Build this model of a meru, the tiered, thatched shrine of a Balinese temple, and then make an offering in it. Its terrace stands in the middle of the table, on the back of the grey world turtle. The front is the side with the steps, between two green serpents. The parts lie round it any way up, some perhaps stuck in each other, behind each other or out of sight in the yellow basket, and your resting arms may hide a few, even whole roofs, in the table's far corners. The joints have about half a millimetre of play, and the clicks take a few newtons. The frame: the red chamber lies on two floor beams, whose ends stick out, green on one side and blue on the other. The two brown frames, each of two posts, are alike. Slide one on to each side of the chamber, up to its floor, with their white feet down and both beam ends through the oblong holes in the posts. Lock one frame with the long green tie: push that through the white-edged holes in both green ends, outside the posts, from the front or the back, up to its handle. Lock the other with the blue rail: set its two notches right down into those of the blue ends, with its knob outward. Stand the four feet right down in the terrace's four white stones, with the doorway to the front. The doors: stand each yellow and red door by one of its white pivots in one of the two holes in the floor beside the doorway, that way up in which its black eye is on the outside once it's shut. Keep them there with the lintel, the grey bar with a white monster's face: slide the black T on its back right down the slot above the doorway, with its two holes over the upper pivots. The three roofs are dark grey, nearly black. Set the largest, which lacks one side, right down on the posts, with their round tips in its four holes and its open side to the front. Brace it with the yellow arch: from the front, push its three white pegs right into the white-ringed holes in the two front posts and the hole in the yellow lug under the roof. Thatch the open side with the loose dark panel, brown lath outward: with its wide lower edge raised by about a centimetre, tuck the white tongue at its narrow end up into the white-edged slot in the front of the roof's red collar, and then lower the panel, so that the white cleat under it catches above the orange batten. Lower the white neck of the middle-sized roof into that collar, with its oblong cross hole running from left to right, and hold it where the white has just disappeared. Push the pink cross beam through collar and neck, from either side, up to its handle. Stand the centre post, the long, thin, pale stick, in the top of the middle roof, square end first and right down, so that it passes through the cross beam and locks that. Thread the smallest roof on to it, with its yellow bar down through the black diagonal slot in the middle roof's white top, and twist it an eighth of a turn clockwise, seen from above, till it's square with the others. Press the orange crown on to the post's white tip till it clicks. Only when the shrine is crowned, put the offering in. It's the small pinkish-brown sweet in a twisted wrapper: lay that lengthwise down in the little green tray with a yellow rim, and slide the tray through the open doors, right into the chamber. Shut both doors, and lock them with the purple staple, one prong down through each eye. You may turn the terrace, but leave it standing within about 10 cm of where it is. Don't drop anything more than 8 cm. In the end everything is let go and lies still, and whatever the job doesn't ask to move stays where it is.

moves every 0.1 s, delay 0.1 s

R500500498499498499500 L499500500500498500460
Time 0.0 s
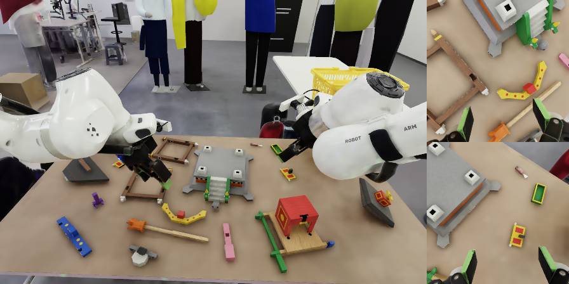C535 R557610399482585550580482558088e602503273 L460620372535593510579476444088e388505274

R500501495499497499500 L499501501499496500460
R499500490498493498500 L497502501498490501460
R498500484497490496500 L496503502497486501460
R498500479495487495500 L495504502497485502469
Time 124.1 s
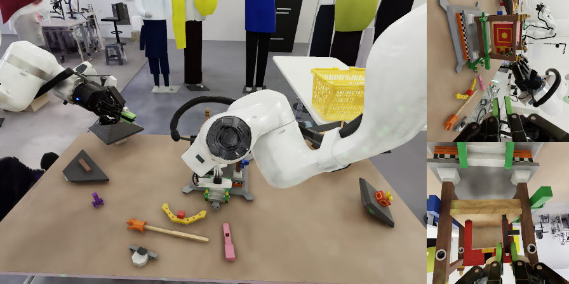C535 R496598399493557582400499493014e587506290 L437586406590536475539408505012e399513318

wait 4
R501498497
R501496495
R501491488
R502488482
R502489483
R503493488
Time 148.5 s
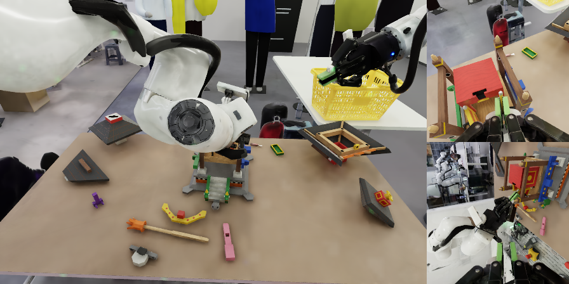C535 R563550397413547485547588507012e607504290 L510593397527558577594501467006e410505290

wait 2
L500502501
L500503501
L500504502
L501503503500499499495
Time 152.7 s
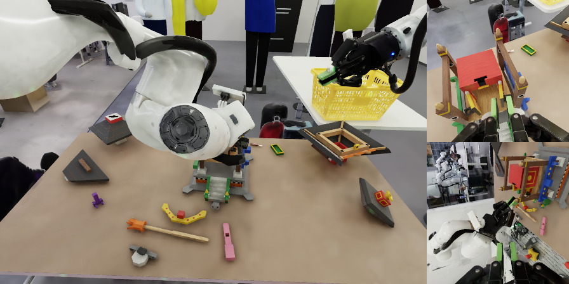C535 R563550397413547485547588507012e607504290 L507593390525559577596498470025e407505283

L483510482493487497500
L481512478492485497500
L480512478492485497500
L479514478491485497500
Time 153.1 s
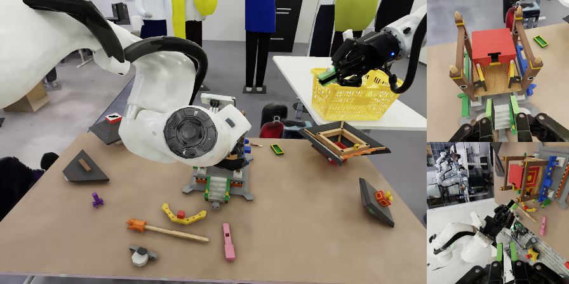C535 R563550397413547485547588507012e607504290 L500598382513566574599491491028e405504278

L478514477491484496500
L478514476491483496500
L478513476491483496500
L479514476491484496500
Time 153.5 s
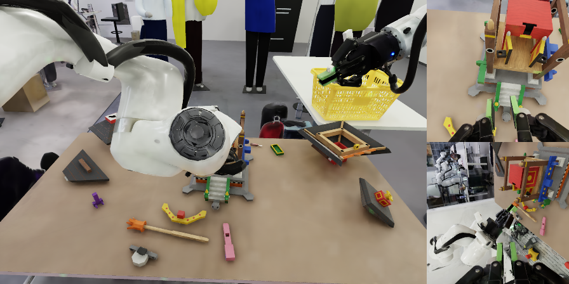C535 R563550397413547485547588507012e607504290 L492603374502574568598485514028e402504273

L478514477491484496500
L479514477491485496500
L481512478491485496500
L480512477491484496500
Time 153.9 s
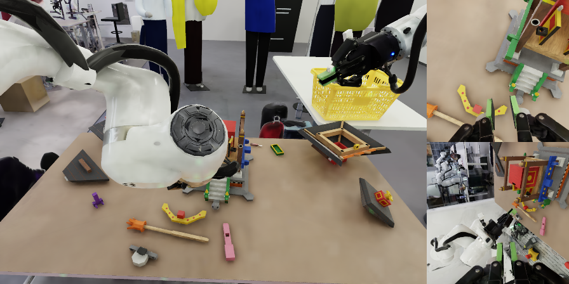C535 R563550397413547485547588507012e607504290 L483609364491583555590482541028e398505269

L479513476491484496500
L479514476491484496500
L478514476491484495500
L479514476490484495500
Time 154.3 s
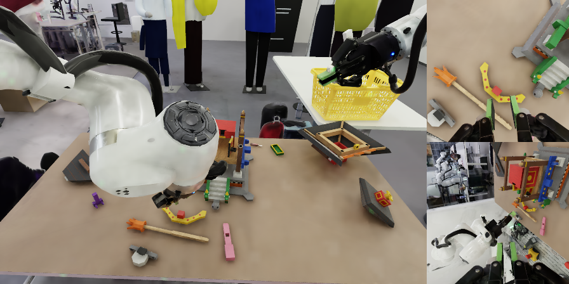C535 R563550397413547485547588507012e607504290 L474615354485590540576484564028e395506266

L479513476491484496500
L479513476491484496500
L480513476491484496500
L480513478491485495500
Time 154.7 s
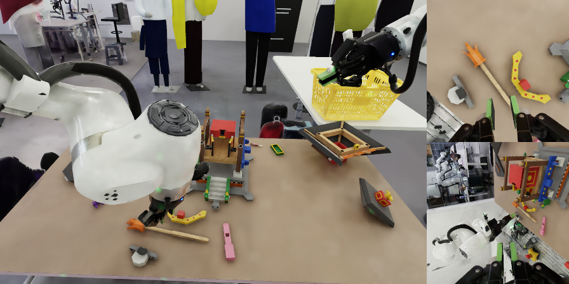C535 R563550397413547485547588507012e607504290 L466621344483596524557489582028e391506262

L483510481493488496500
L489507486495492498500
L491505489496493499500
L493505491496493498500
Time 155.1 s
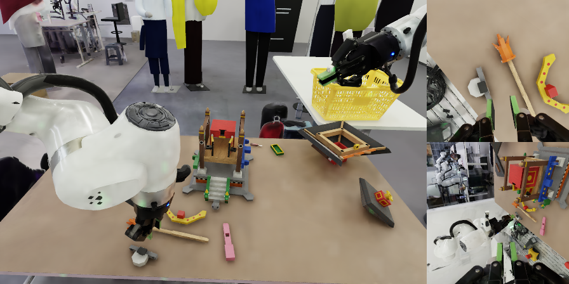C535 R563550397413547485547588507012e607504290 L460624338485598514544495590028e387508260

L492505492496494498500
L493504492497495499500
L495503494498496499500
L497502495499497499500
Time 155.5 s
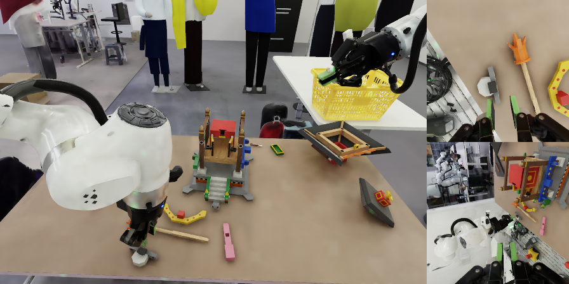C535 R563550397413547485547588507012e607504290 L458626335486599508537498593028e385508259

L496503495499497499500
L496503495498497499500
L495503495498497499500
L497501497
